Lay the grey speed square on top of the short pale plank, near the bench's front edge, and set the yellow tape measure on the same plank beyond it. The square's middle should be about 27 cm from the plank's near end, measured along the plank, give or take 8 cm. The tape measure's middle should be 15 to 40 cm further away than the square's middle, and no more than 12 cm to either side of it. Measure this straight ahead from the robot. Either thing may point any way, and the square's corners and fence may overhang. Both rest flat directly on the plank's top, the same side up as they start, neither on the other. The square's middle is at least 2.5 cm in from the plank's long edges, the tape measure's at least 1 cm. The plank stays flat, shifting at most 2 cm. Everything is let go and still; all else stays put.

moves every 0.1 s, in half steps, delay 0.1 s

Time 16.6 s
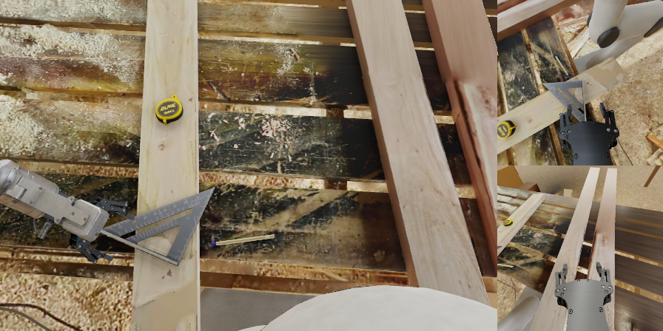C570 R623642303471559575594503534071e617644189 L442664277552583478462500408070e387586219

hold
hold
hold
hold
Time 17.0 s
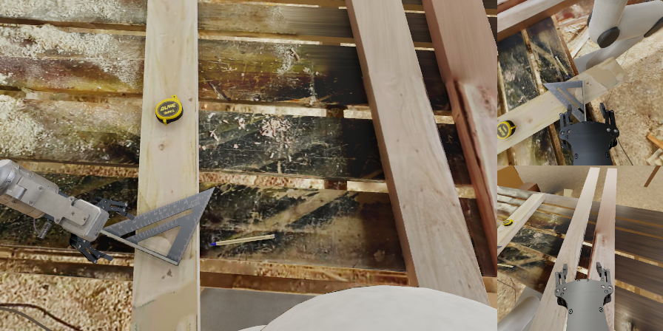C570 R623642303471559575594503534071e617644189 L442664277552583478462500408070e387586219

done
